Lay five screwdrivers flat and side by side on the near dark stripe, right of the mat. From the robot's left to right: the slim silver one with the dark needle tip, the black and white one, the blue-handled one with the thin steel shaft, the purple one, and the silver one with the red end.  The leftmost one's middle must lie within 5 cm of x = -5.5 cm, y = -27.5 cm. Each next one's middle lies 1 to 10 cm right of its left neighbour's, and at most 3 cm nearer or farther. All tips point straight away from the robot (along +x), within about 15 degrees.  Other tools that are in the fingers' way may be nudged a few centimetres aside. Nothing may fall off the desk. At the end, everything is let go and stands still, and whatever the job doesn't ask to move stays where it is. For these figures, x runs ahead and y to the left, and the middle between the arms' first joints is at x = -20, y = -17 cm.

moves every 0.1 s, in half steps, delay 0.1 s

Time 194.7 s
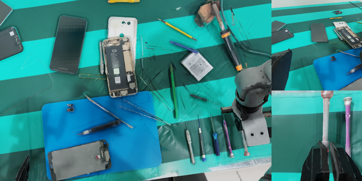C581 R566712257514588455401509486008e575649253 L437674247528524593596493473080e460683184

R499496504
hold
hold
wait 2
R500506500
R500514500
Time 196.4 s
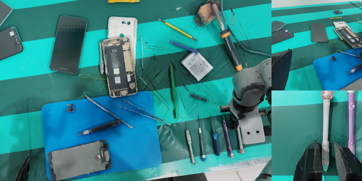C581 R565718259512589456401507487017e573654253 L437674247528524593596493473080e460683184

R508502497
R506504496
R503496497
R501488498
R494468500
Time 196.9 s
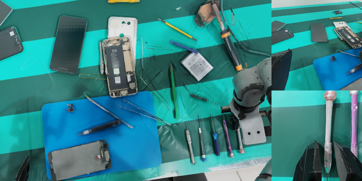C581 R566718258514588455401509486018e573653254 L437674247528524593596493473080e460683184

R487452501
R464440499503502508540
R443434497504502512540
R425432498505500515540
R419432498505500515529
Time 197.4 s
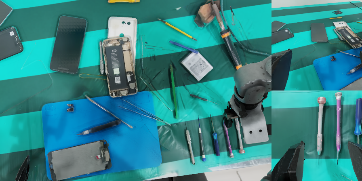C581 R560704261512591460401506486063e576642253 L437674247528524593596493473080e460683184

R435442496502502512516
R451450493501502509505
R472466495500502506500
R483474495
R488486497e495478502
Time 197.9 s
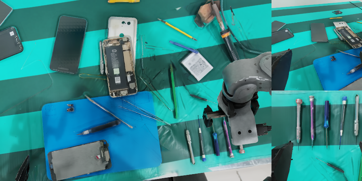C581 R552695261508592463401503486079e576635253 L437674247528524593596493473080e460683184

R490492498e494482504
R494498498
R498502495
hold
hold
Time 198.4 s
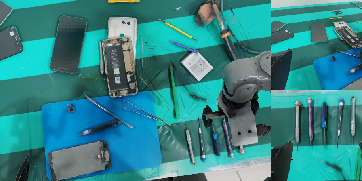C581 R551693260507592462401502487079e576633254 L437674247528524593596493473080e460683184

hold
hold
hold
hold
hold
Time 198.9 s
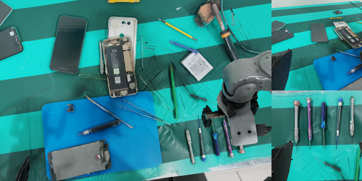C581 R551693260506592462401501487079e576633254 L437674247528524593596493473080e460683184

hold
hold
hold
hold
hold
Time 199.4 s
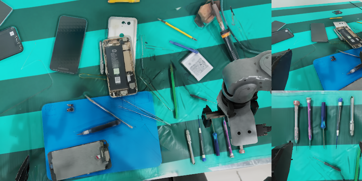C581 R551693260506592462401501487079e576633254 L437674247528524593596493473080e460683184

hold
hold
hold
hold
hold
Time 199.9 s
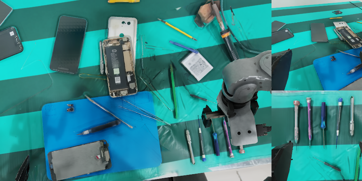C581 R551693260506592462401501487079e576633254 L437674247528524593596493473080e460683184

done
